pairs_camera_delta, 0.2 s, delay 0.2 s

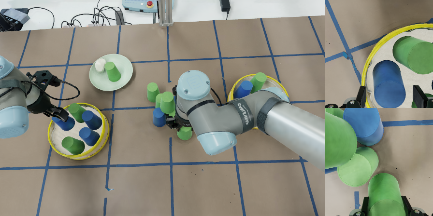R 85 73 766, 5 40 91, 100 -4 -4, 47. L -389 32 775, 5 40 92, 95 28 -17, 68. Camera 813, -5 -40 -91

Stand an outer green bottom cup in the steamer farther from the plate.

R: position x=+88 y=-75 z=-66 rotation rx=-0.2 ry=-1.4 rz=-3.2 grip=-39 | L: position x=+63 y=-65 z=-85 rotation rx=-0.3 ry=-1.4 rz=-3.2 grip=-1
